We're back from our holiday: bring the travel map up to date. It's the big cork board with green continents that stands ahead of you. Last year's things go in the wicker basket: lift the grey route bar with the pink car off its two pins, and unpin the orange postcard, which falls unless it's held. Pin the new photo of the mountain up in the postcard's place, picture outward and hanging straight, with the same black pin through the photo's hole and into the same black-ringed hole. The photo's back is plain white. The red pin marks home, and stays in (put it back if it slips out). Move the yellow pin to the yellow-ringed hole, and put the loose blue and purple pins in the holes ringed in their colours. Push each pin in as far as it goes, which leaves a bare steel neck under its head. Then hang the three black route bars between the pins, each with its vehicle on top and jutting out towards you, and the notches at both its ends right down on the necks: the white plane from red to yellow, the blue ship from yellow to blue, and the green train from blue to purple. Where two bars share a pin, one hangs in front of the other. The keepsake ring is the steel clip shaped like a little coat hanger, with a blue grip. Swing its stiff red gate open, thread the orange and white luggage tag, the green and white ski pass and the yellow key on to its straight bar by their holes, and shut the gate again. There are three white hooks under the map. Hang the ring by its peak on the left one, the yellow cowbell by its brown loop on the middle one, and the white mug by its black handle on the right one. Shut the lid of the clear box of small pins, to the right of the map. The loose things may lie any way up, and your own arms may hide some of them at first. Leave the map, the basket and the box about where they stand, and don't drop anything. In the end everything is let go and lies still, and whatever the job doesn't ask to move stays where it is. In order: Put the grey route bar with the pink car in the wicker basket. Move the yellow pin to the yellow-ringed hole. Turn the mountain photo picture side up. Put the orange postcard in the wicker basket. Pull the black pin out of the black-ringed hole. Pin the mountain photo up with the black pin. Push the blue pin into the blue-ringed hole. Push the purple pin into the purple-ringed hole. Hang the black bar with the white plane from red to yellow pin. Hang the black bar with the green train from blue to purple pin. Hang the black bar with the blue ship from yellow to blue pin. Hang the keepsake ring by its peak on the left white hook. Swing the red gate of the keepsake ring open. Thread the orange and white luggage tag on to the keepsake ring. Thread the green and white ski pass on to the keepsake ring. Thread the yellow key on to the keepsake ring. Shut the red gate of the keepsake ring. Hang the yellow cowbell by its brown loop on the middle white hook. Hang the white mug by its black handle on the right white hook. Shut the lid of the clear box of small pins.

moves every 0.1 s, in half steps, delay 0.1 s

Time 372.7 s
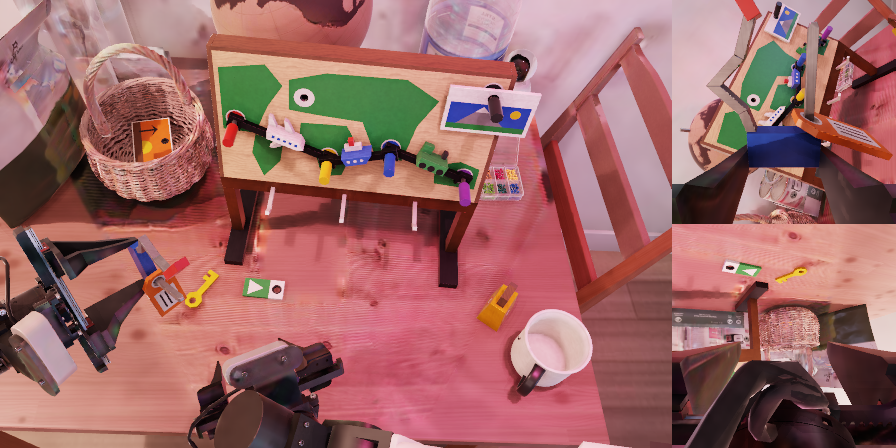C559 R478673306465557574408492463075 L453635320575516564477415548048

R493556547484520500500
R495558546483520497505
R494556548483520494505
R497556547483520494500
R500556549482520491500
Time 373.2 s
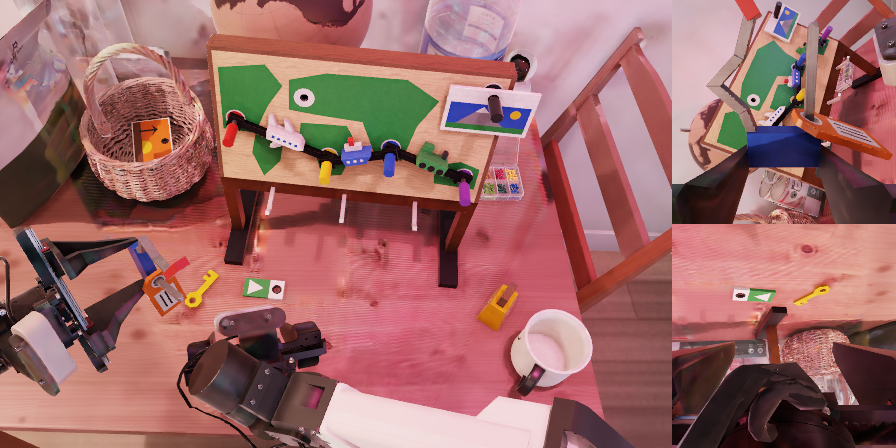C559 R475687319479567571402489481086 L453635320575516564477415548048

R501554548484520492500
R505548543484518492500
R506530520490510494500
R507524516491510495500
R503524518491510495500
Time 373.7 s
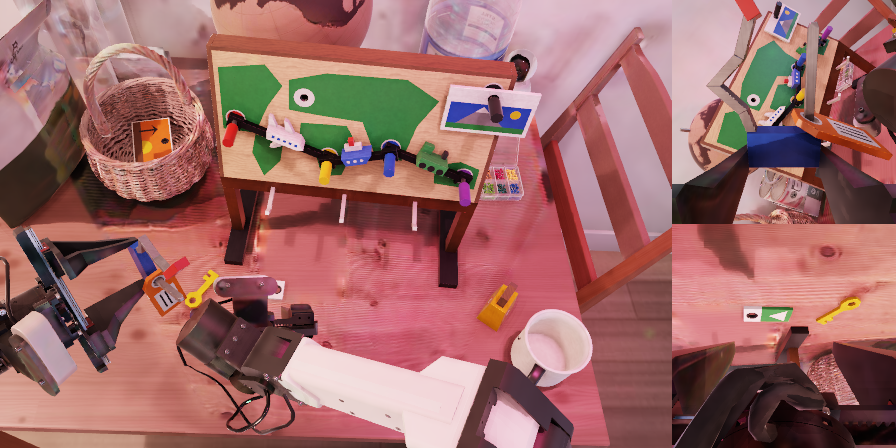C559 R474697329490575565400492494086 L453635320575516564477415548048

R508528521491512492500
R508524517492510493500
R508518510494506494500
R506516509496506495500
R506516509496506495500
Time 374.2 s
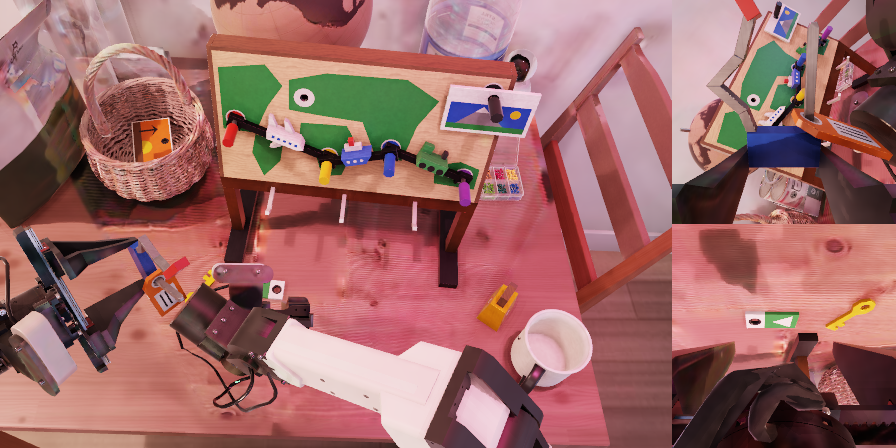C559 R474700333497578562400495501086 L453635320575516564477415548048

R508516510494506494500
R508516510494506494500
R508516510494506494500
R507514504496504495500
R507510500
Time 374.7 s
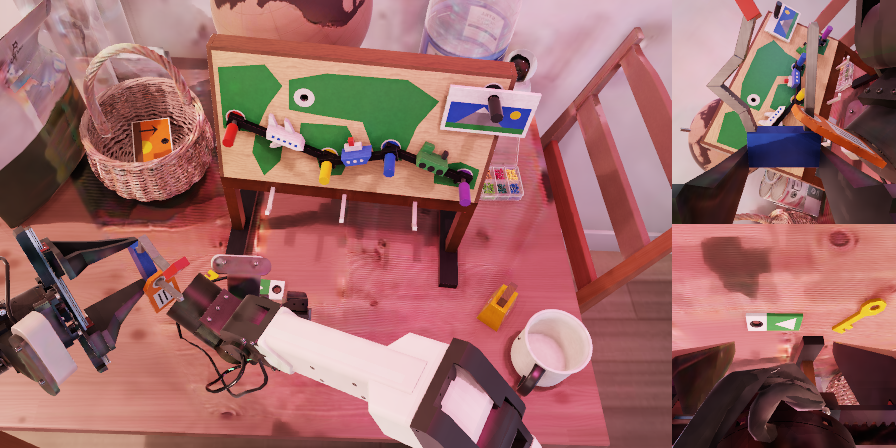C559 R475703336501580560400497505086 L453635320575516564477415548048

R507506497
R505506499
R505506499
R507506497
R505506499
R505506499
R505506499
R505506499
R505506499
R505506499
R503502499
hold
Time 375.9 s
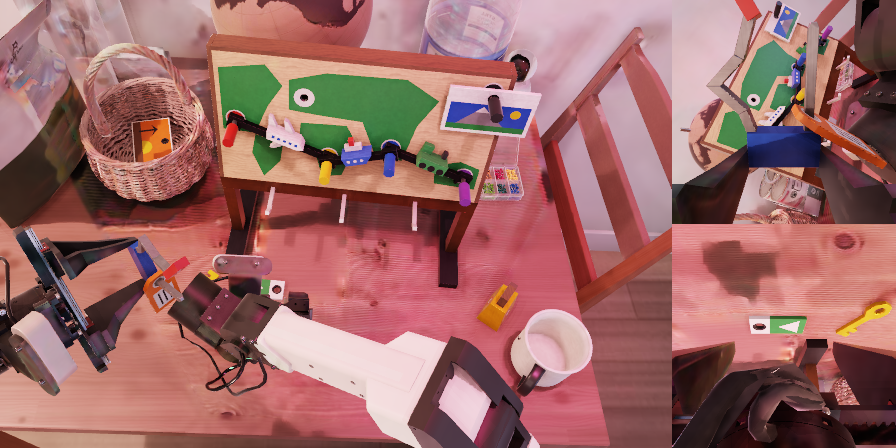C559 R475703336502580560400498505086 L453635320575516564477415548048

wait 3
R503506507497506498500
R504510516493510496500
R510518522492512493500
R511522521492510493500
R508516510493506496500
R505514508
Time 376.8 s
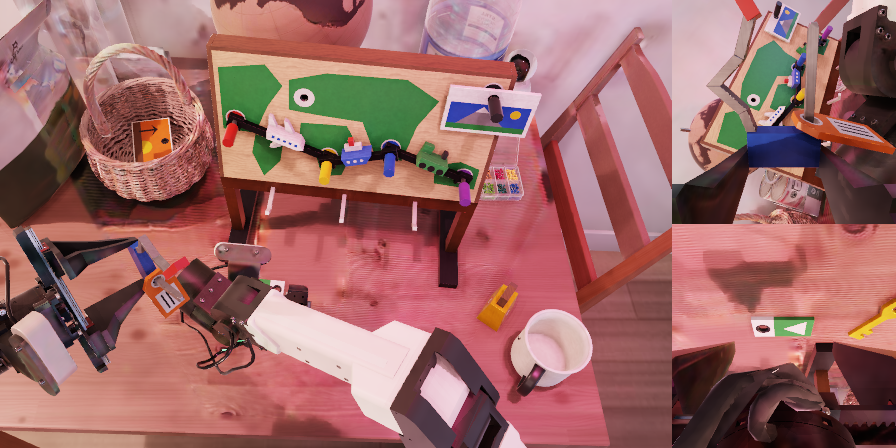C559 R476706340508582556401502512086 L453635320575516564477415548048

R500514507
R499516509
R499510506
R499508506
R499510509
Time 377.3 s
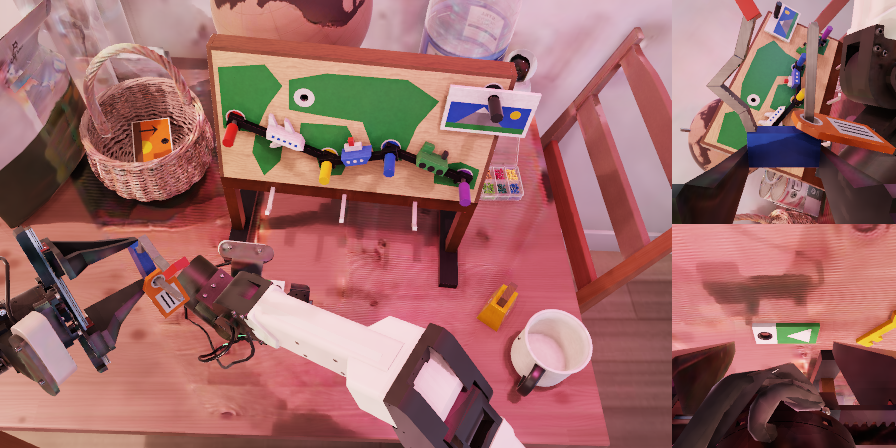C559 R477709341510583554401503514086 L453635320575516564477415548048

R501514510
R500512507
R498506503
hold
hold
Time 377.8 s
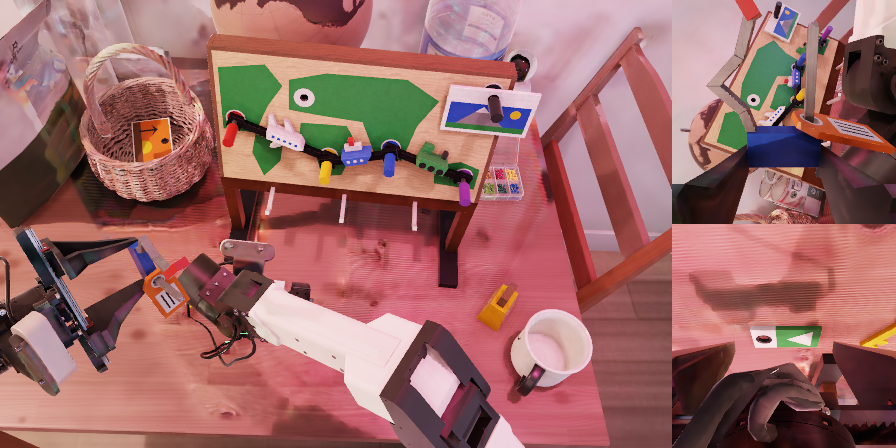C559 R477711343510583554401503514086 L453635320575516564477415548048

hold
hold
R498506503
R500510507
R502514508
R502510508
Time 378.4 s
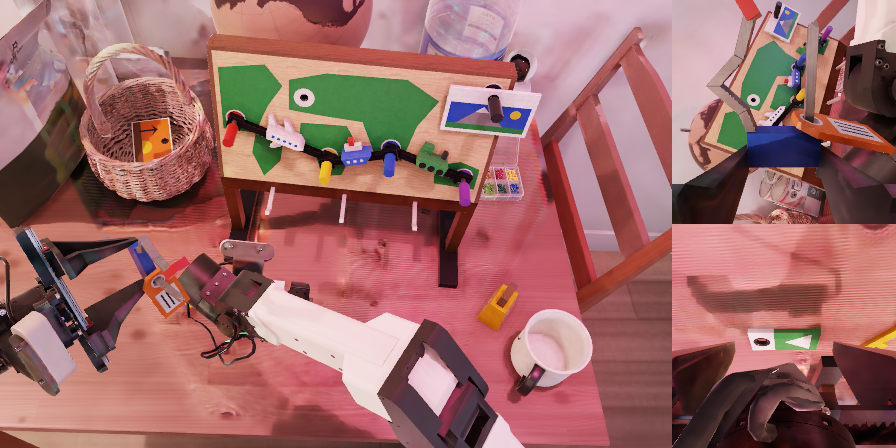C559 R477712343510583554401503513086 L453635320575516564477415548048

R500510507
R500512507
R500510507
R501512505
R500512504
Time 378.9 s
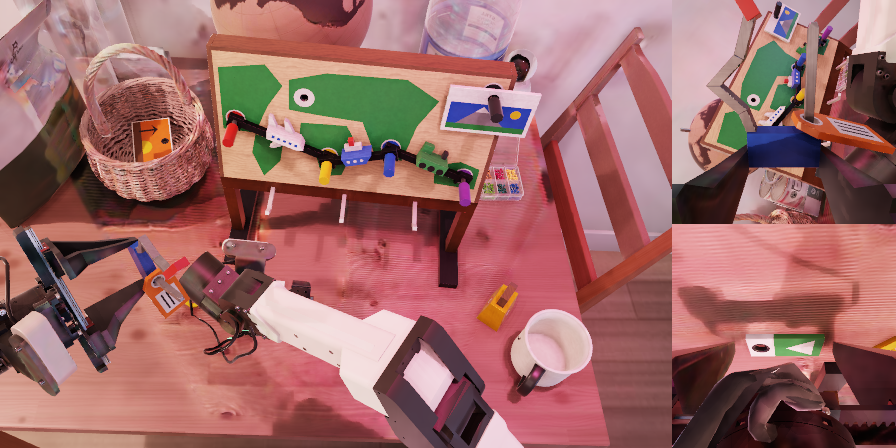C559 R477715345510583554401503513086 L453635320575516564477415548048

R502510501
R503510499
R500500500500500500500
hold
hold
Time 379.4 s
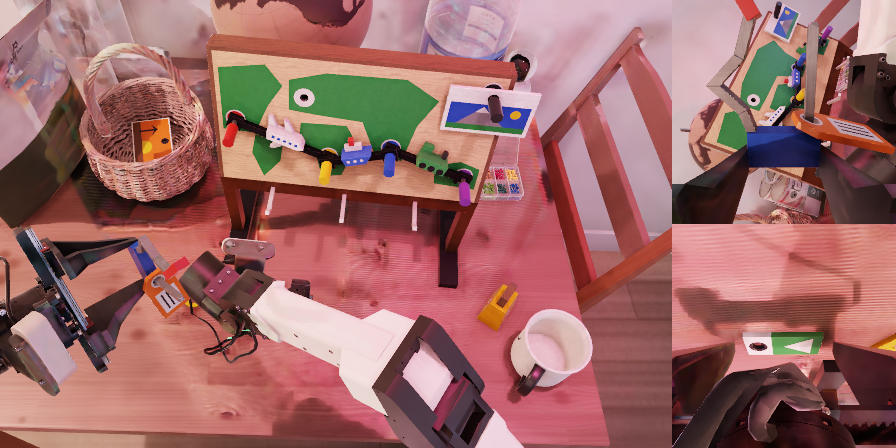C559 R477715346509583556401502513086 L453635320575516564477415548048

hold
R500502500500500500460
R500502500500500500460
R500502500500500500460
R500500500500500500460
R500500500500500500460
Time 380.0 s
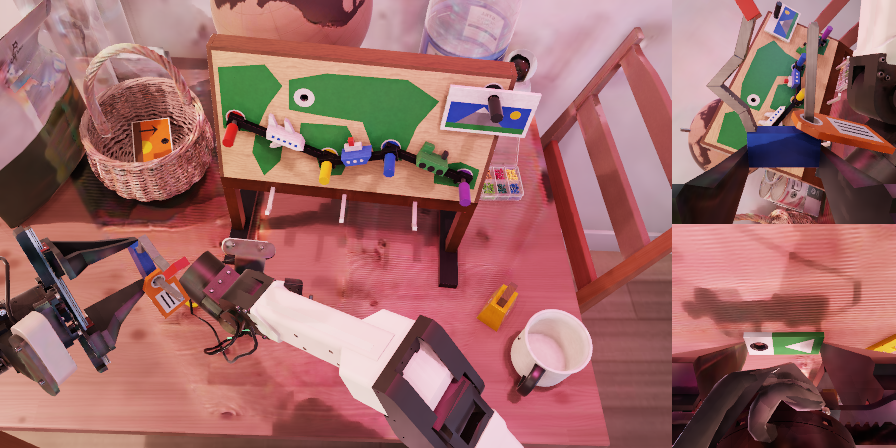C559 R477715346509583556401502513064 L453635320575516564477415548048

R500500500500500500460
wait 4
R500482500
R500462500
R502452497
R503448495
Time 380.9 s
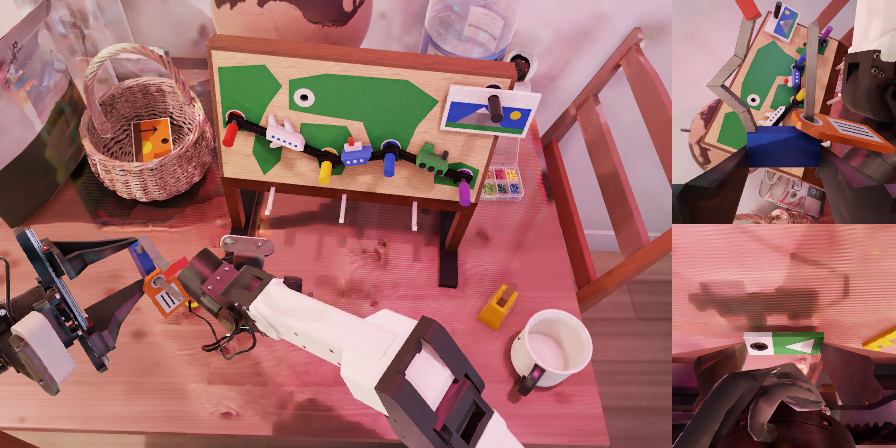C559 R477712346510583555401503513064 L453635320575516564477415548048

R508462479508494498490
R511478462514490497490
R511478448521482496490
R512470442528478496490
R504470463523486500490
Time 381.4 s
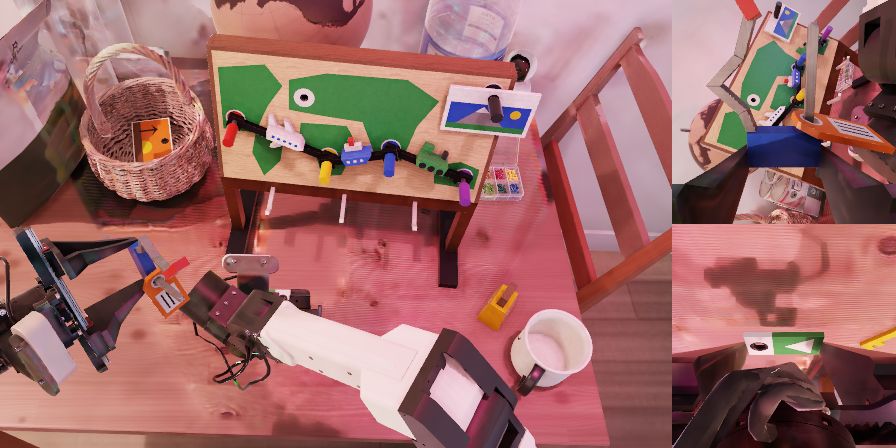C559 R481708337507579561400506505064 L453635320575516564477415548048

R501466463523484500490
R512462453527480498490
R505464461523482497490
R501458463524480498490
R509454454528476496490
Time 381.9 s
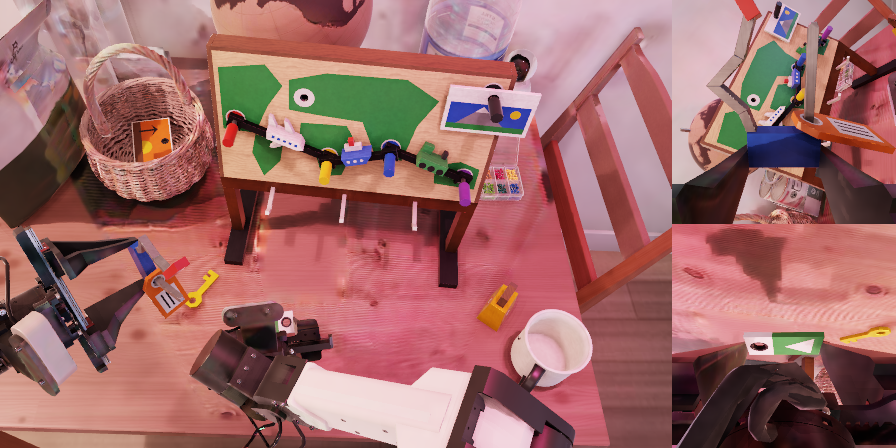C559 R483703326498568574401509490064 L453635320575516564477415548048

R501460468523482497490
R497454470522480499490
R505448461525476497490
R500434451529470494490
R498430454531468495490
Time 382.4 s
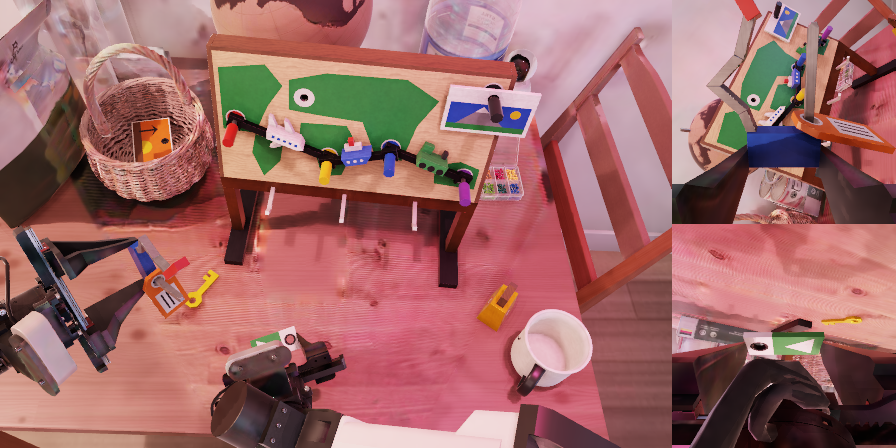C559 R485695316485555582405516472064 L453635320575516564477415548048

R498428457529468494490
R496426460528466496490
R494424464526466495490
R491424464526466495490
R489424465526464495490
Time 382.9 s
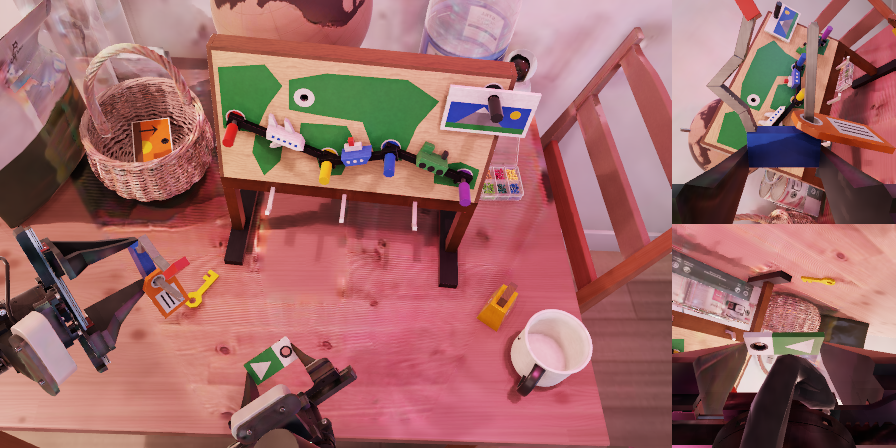C559 R485679307465538585417529453064 L453635320575516564477415548048

R487424467524464496490
R485422470524462496490
R485422470524462496490
R485422475524462496490
R484422476524462496490
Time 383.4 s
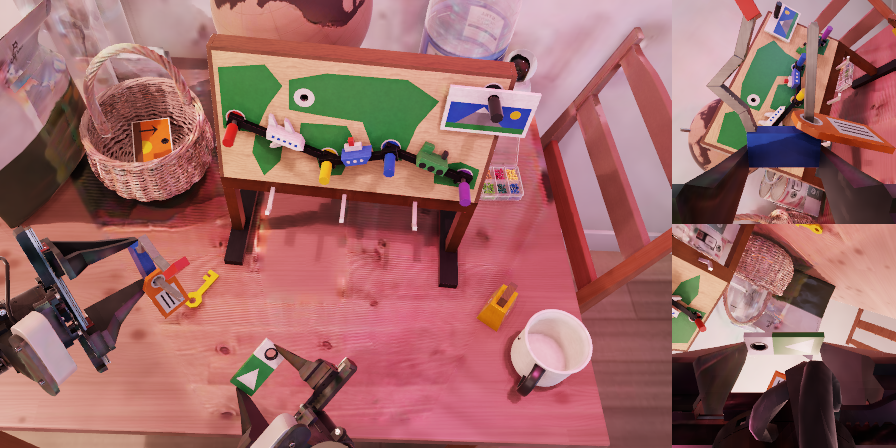C559 R482663301443526578435543438064 L453635320575516564477415548048

R482422480524460496490
R481420481524460496490
R481420486522460495490
R481422486521460496490
R478428489519458495490
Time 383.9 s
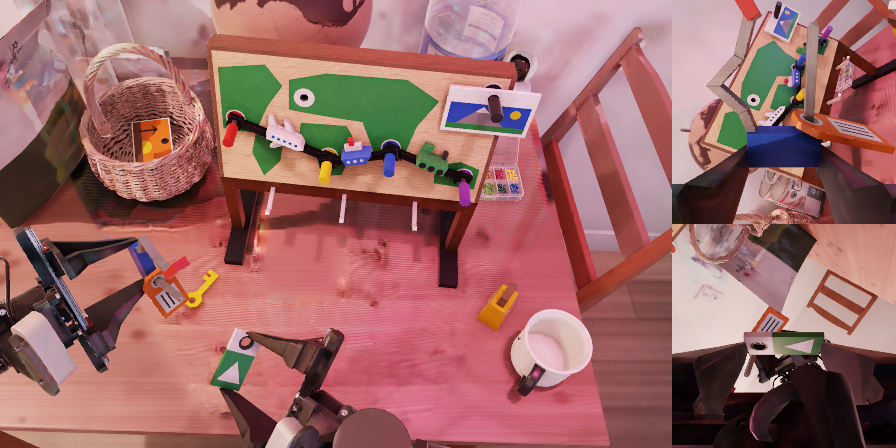C559 R477646298423517561457557430064 L453635320575516564477415548048

R477432491518458497490
R480440495515462498490
R480450497514464497490
R484462500511470497490
R487470499509474501490
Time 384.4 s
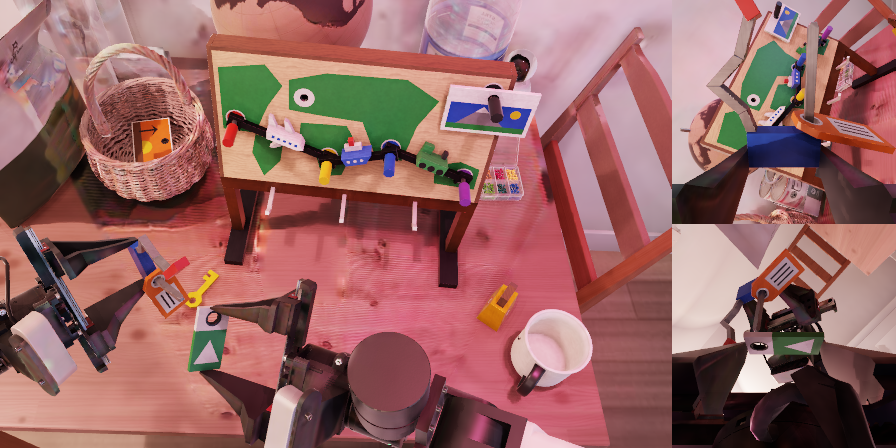C559 R472633299409514539480567428064 L453635320575516564477415548048

R487484502504484500490
R486492503503492502490
R489496503
R492494505
R492490505
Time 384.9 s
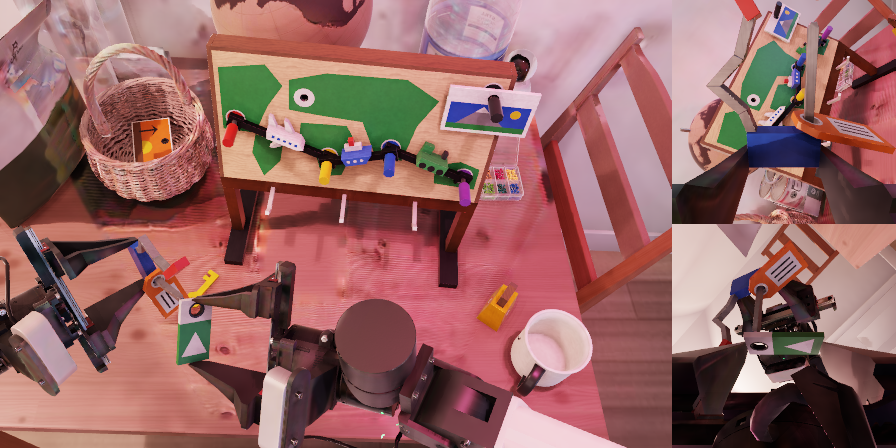C559 R468633301406515531487569429064 L453635320575516564477415548048

R492490505
R492490505
R497488501
R499484497
R500484496
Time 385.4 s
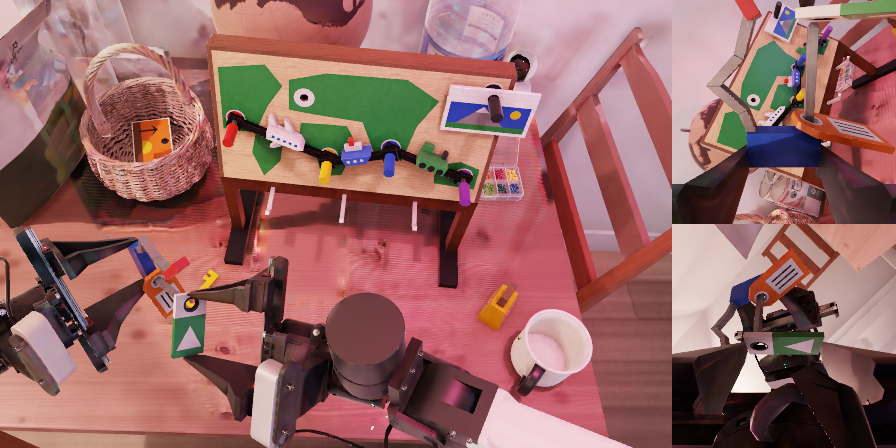C559 R467634302406515531487569429064 L453635320575516564477415548048

R500484496
R500486496
R500486496
R500486496
R500486496
R500486496
R502488497
R502490497
R501494498
R501496498
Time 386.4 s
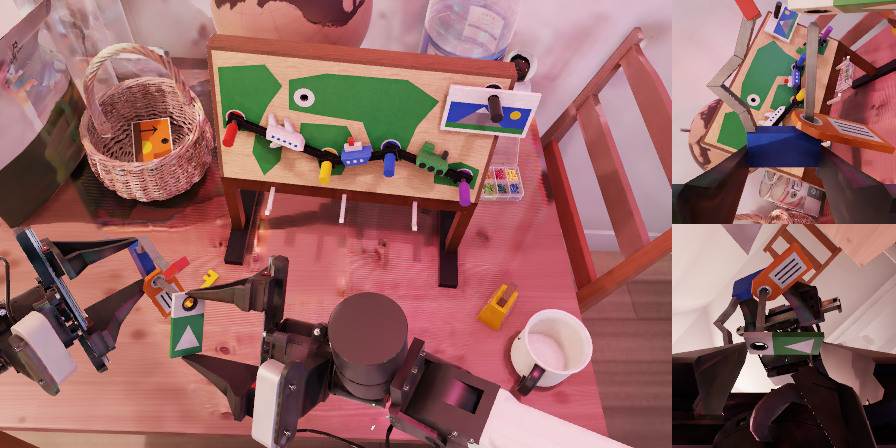C559 R466633302406513531487569429064 L453635320575516564477415548048

R501496498
R501496498
R501496498
R501496498
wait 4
R498498499499498502490
R498498499498496503490
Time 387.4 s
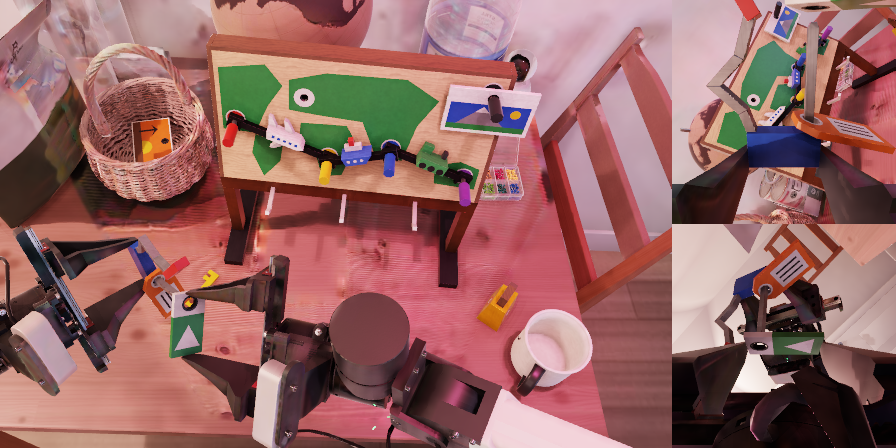C559 R467632302406513531486569429064 L453635320575516564477415548048

R496502502
R492508509
R492512509
R494512510
R493508512
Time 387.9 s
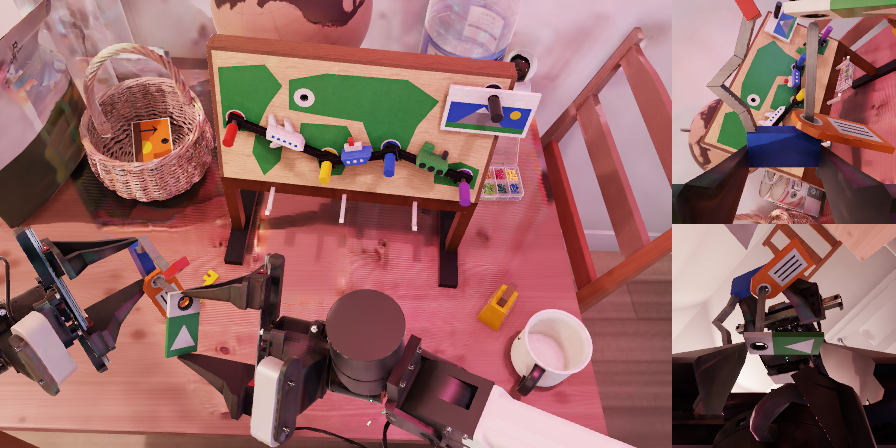C559 R465632302405511529487569428064 L453635320575516564477415548048

R494508510
R492508509
R491508511
R494508510
R494508510
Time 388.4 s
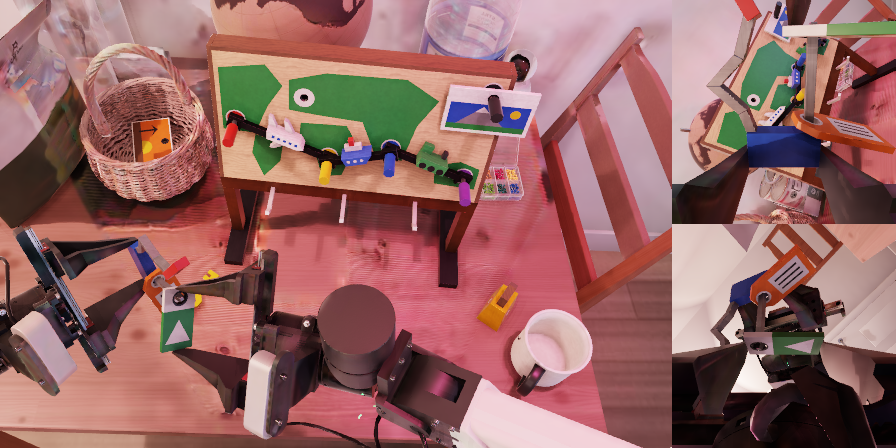C559 R464634304405511529487569428064 L453635320575516564477415548048

R491508511
R492510509
R492510509
R491508511
R494508510
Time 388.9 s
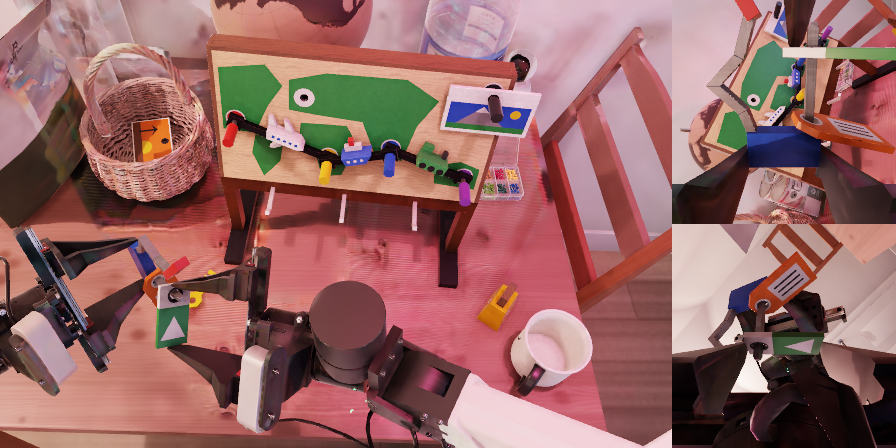C559 R462635305405511529486568428064 L453635320575516564477415548048

R494508510
R491510511
R493510512
R496506507
R500502504
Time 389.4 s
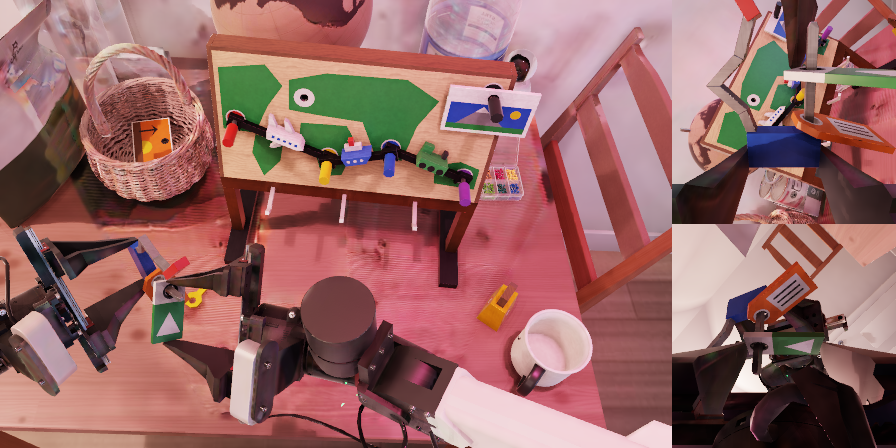C559 R460637307405511529486568428064 L453635320575516564477415548048

R500504504
R498504503
R500504504
R500506504
R501506503
R499506502
R499506502
R501506503
R501506503
R501506503
R501506503
R500506504
R499506502
R499504502
R499504502
R499504502
R499504502
R499504502
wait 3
R500500500501500498516
R500500500501500498516
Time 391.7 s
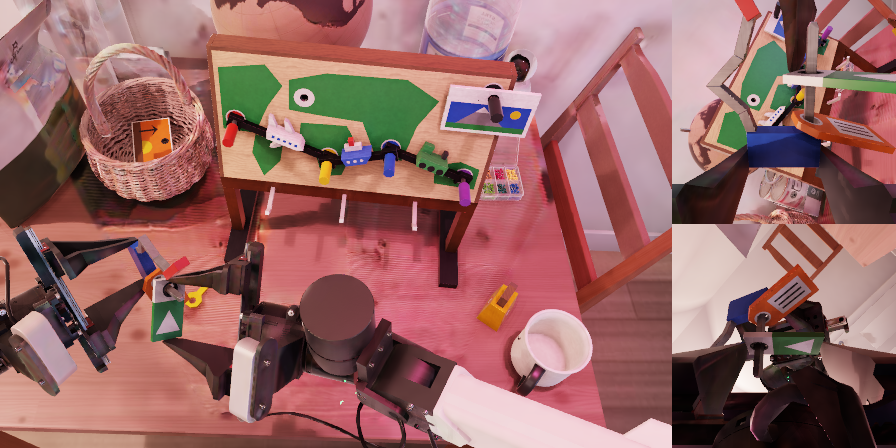C559 R460637307405511529487568428065 L453635320575516564477415548048

R500500500500500500513
hold
hold
hold
hold
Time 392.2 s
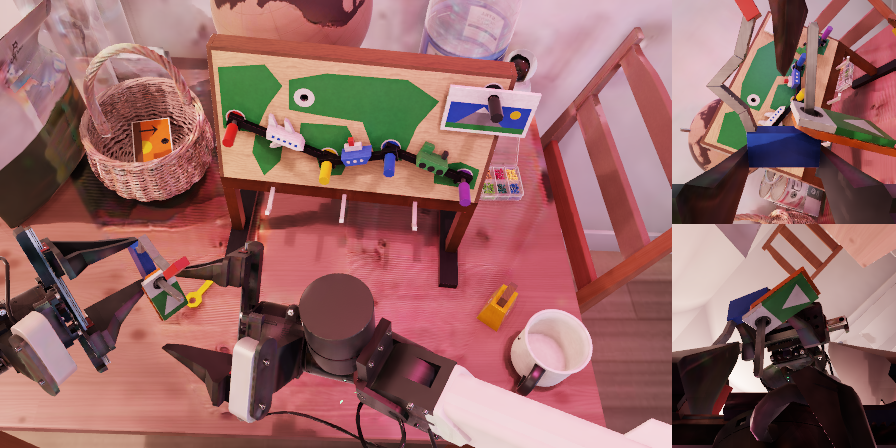C559 R460637307405512529487568428078 L453635320575516564477415548048

hold
hold
R518500494
R536498491
R545490488
R546490486
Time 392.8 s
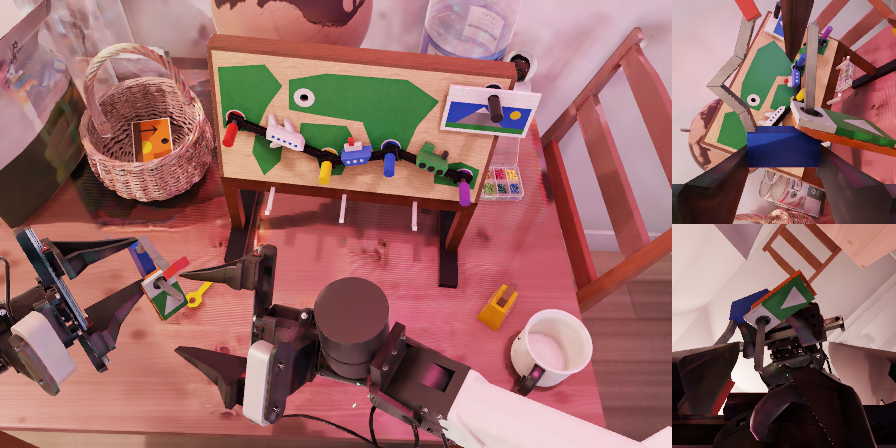C559 R463637307405512529486568428078 L453635320575516564477415548048

R543498487499500497500
R541502490498502496500
R536522503488508493500
R528540515480512490500
R517556527472518488500
